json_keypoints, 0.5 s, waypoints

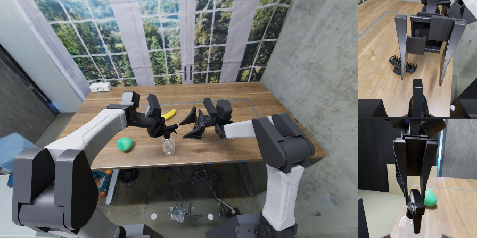R 393 1 143, -12 99 0, 99 12 3, 74. L 380 85 163, 21 -84 -50, -97 -26 2, 27. Camera -3 49 637, 69 -5 -72, -7 -100 0
{"right": {"points": [407.6, -118.1, 143.5, 346.6, -4.6, 142.2, 439.9, 6.7, 144.7]}, "left": {"points": [354.7, 186.0, 222.7, 357.6, 79.2, 163.1, 403.1, 91.4, 162.1]}}

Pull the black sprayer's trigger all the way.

{"right": {"points": [411.6, -113.6, 134.5, 355.7, 2.5, 135.6, 449.1, 9.7, 133.4]}, "left": {"points": [356.9, 186.8, 223.3, 374.7, 84.3, 162.6, 394.0, 89.7, 162.5]}}
